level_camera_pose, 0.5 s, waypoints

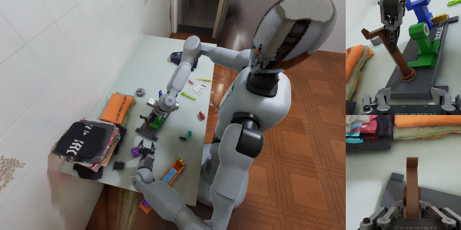R -174 928 583, -49 87 13, 26 1 97, 22. L -162 941 445, -8 43 90, 90 42 -13, 61. Camera 1041, 0 82 57, 100 0 0
R456732396451587513526501597022 L459735361492543590590542487061

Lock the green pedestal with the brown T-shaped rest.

R456732395456587523548501588000 L459735361492543590590542487062
